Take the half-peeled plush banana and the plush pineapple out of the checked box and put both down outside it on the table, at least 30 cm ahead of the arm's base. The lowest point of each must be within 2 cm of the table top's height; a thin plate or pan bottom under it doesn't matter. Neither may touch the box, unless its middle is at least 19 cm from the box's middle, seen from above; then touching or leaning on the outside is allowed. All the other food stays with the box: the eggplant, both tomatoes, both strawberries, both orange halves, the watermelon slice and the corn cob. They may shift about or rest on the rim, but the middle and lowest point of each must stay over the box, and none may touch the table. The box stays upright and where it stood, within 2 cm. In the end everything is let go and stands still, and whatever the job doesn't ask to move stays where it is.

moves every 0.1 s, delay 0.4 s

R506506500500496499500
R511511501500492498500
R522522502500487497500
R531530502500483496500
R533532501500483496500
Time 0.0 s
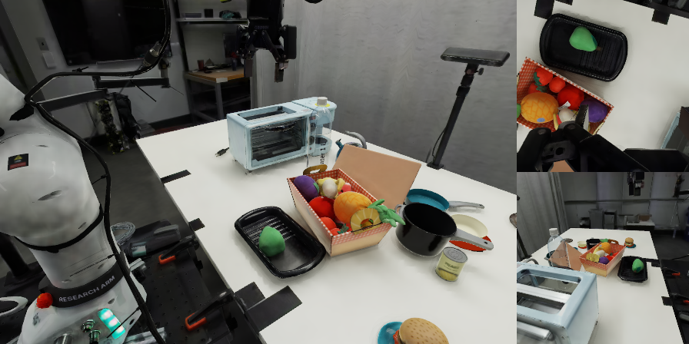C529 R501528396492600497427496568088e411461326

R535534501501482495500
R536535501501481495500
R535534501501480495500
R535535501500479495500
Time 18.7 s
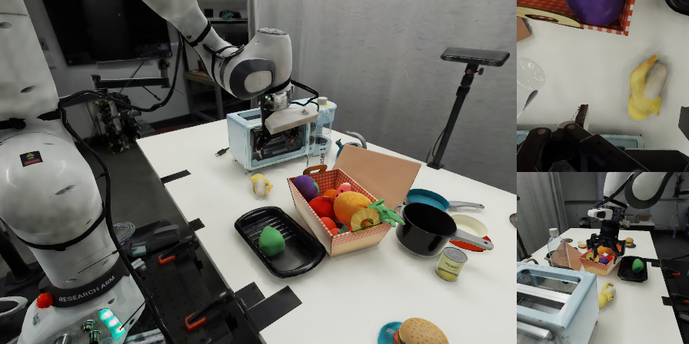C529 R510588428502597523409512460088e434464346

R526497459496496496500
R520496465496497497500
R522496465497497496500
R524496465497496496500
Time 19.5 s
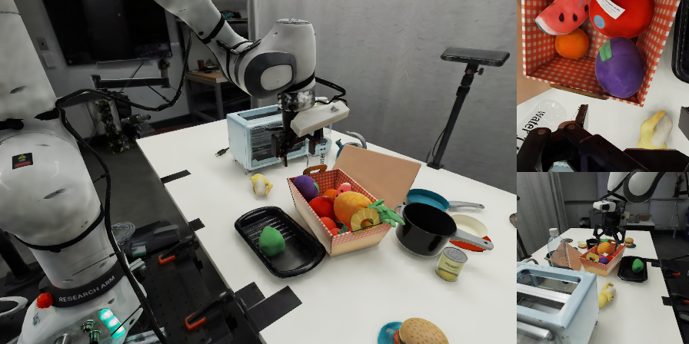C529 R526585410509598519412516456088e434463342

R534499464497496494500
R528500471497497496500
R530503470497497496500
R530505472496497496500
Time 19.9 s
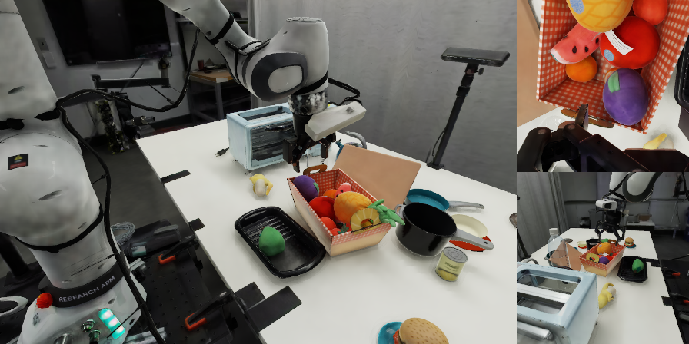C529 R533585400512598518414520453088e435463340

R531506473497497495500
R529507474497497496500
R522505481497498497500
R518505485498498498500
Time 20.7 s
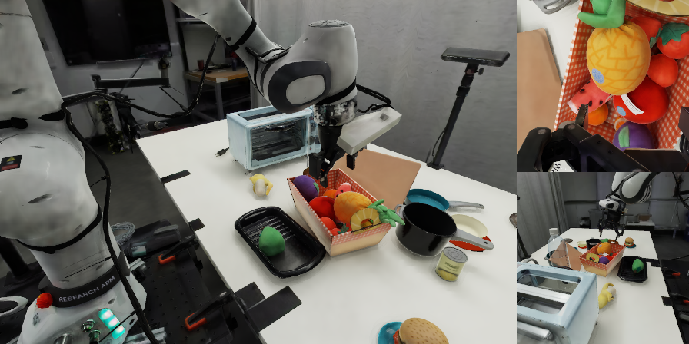C529 R547586386519597516418524449088e440465340

R513503489
R512503490499500498500
R512503490
R510502493
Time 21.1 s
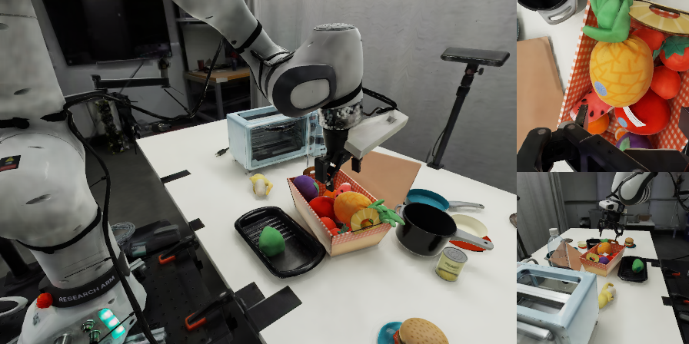C529 R550588384520597515419525447088e442465341

R507501495
R506500496
R505500497
R505500497
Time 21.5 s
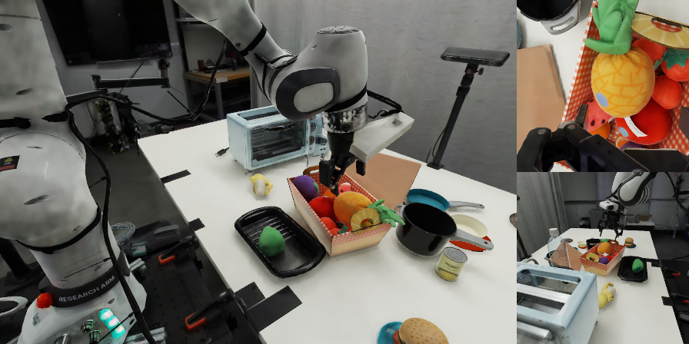C529 R552589381521597515419525447088e443466341

R505500497
R504500497
R503500498
hold
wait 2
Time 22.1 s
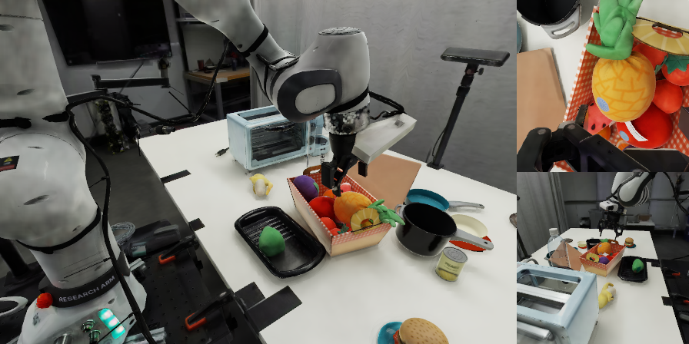C529 R553589380521597514419526447088e444466341

hold
hold
hold
hold
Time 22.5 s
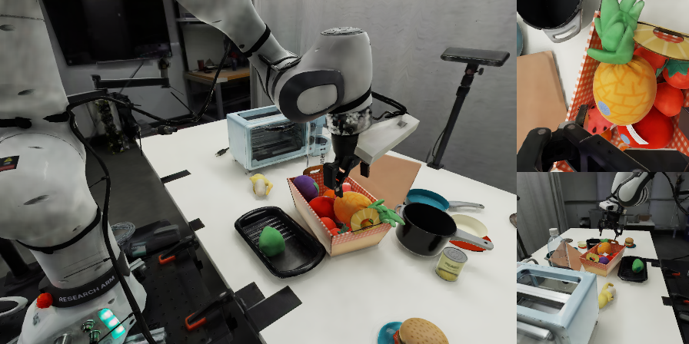C529 R554589380521597514419526447088e444466342

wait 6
R501504501
R502509502
R505521503
R508532504500502500500
R508529504
R509530505
R510527507
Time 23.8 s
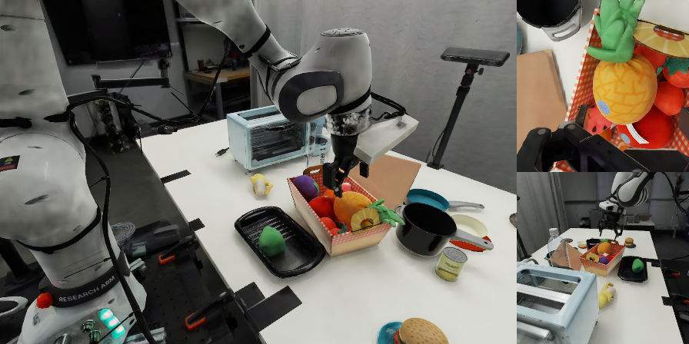C529 R553590380521597514419526447088e445466342

R509522507
R508520507
R507518506
R506515506
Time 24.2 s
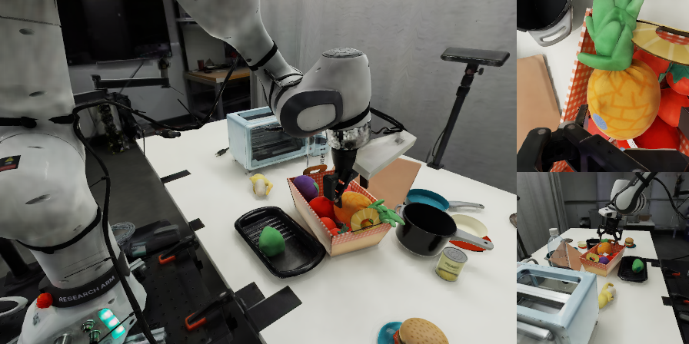C529 R555598381521597514418525449088e450469345

R506513505
R505510504
R505510503
R505510503
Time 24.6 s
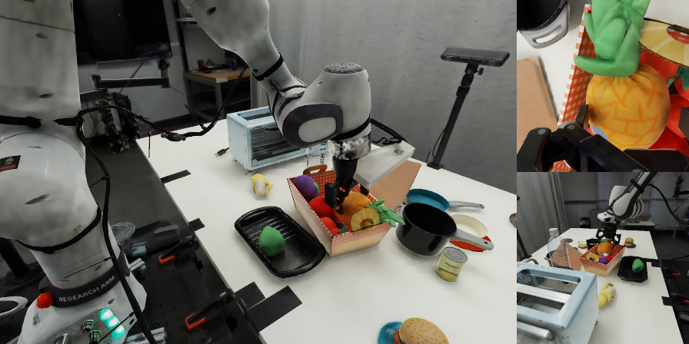C529 R556604382521597513418525448088e454471348

R505511503
R504510502
R504507502
R503504502
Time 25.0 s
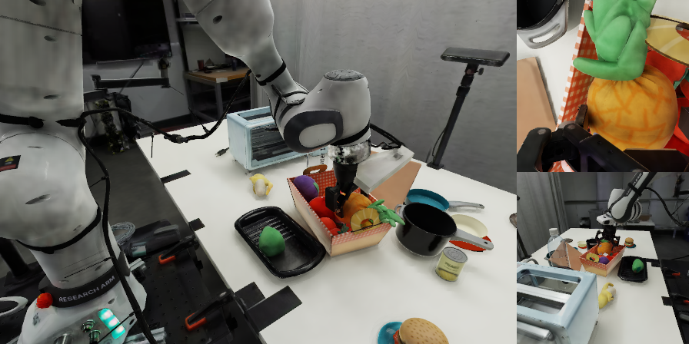C529 R557607383521597513418525448088e456473350

R503502502
R502501501
R502501501
R502501501
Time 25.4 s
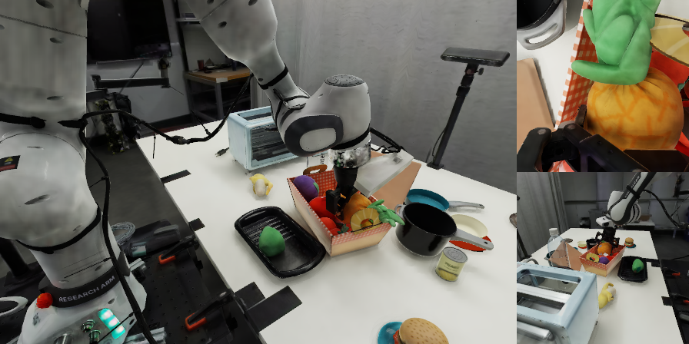C529 R558609383521597513418525448088e458474350

hold
hold
hold
hold
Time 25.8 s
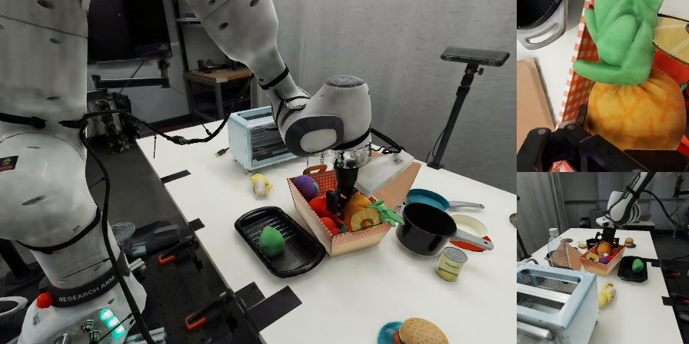C529 R558609383521597514418525448088e458474350

hold
hold
R499500500500500500460
R499500500500500500460
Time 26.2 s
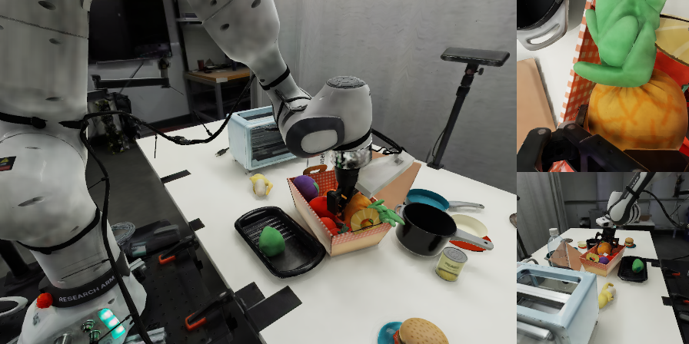C529 R558609383521597514418526448088e459475350

R499500500500500500460
R499500499500500500460
R499500499500500500460
R499500499500500500460
hold
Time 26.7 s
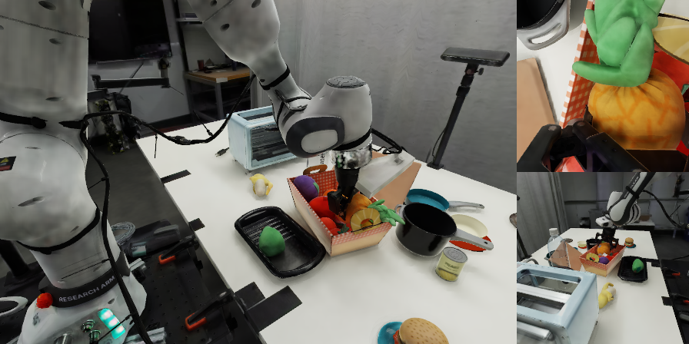C529 R558609383522597514418526448076e459475350

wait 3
R499495499
R499490499
R499476499
R499462499
R498444498
R496431496
R495430492
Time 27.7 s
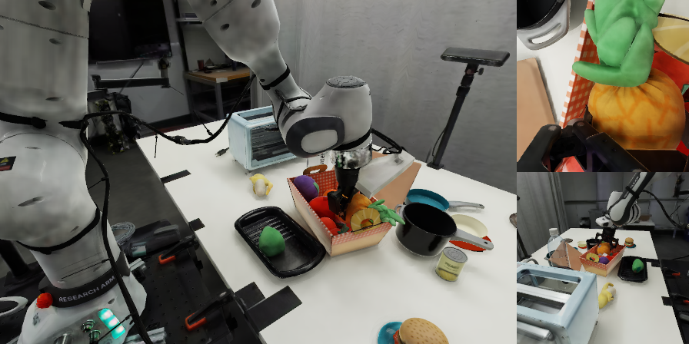C529 R559609383522597514418526448076e458474350

R495434489
R494451488498502502490
R495466488498502502490
R495481491498502502490
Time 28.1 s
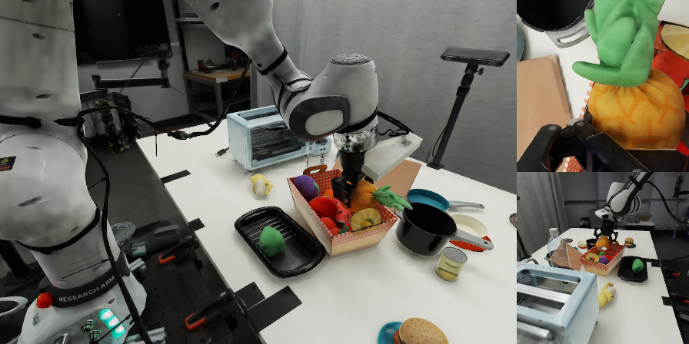C529 R560597383523596515420528447076e453471346

R495490493498502502490
R495495495498502502490
R495496496498502502490
R495496496498502502490
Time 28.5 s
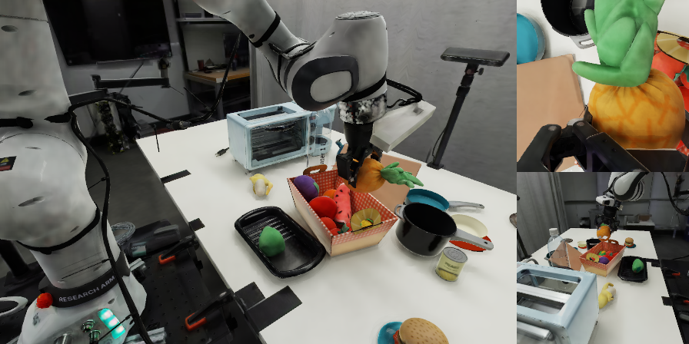C529 R560582381523596516420528447076e445466342

R495496496498502502490
R496495497498502502490
R497495499
R499495500
R500497501
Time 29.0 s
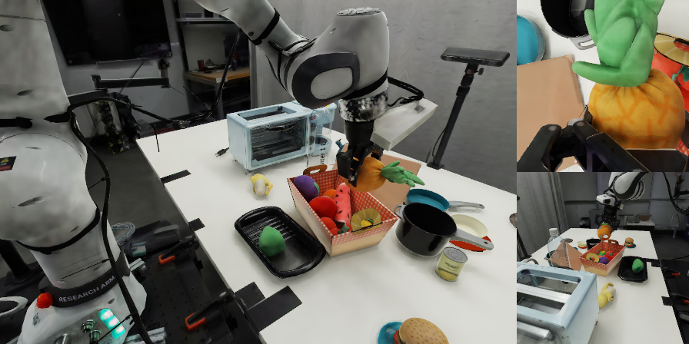C529 R560582380523596516420528447076e445466341

hold
hold
R501502500
hold
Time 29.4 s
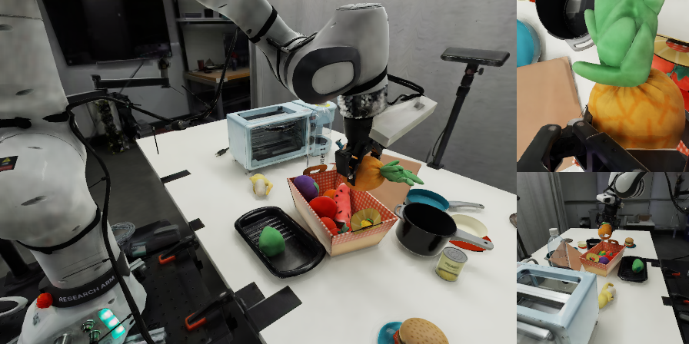C529 R559581380522597514419526448076e444466341

hold
R501502500
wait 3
R504502490501500502490
R506502480501499504490
R510501468503498506490
R514501459504497507490
R516500461505497507490
R517504460505496508490
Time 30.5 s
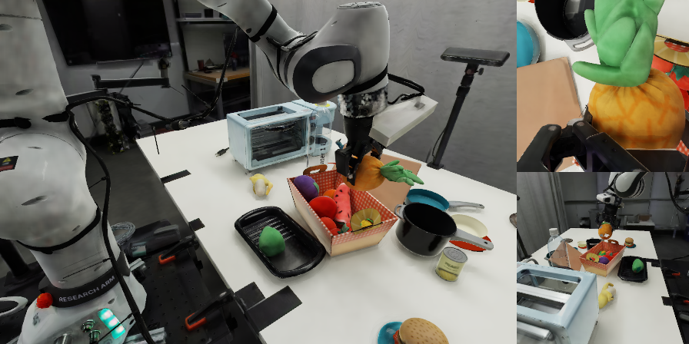C529 R559581378521597514418525448076e444466340

R516508462506495508490
R517511462506495509490
R518518463507495510490
R518523464508495511490
